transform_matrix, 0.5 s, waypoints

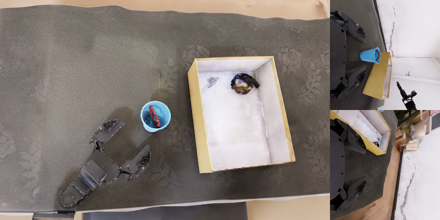R 370 -437 168, 75 33 -58, 38 -92 -3, 82. L 297 120 62, 69 -70 -18, -71 -71 0, 82. Camera 151 200 856, 25 -19 -95, -5 -98 18
right matrix: 0.546 0.380 0.747 0.370 0.198 -0.924 0.326 -0.437 0.814 -0.030 -0.580 0.168; gripper: 0.082
left matrix: 0.128 -0.708 0.694 0.297 -0.125 -0.706 -0.697 0.120 0.984 0.002 -0.179 0.062; gripper: 0.082

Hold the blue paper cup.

right matrix: 0.546 0.380 0.746 0.370 0.200 -0.924 0.325 -0.438 0.813 -0.028 -0.581 0.168
left matrix: 0.119 -0.706 0.698 0.325 -0.122 -0.708 -0.696 0.088 0.985 -0.003 -0.170 0.044
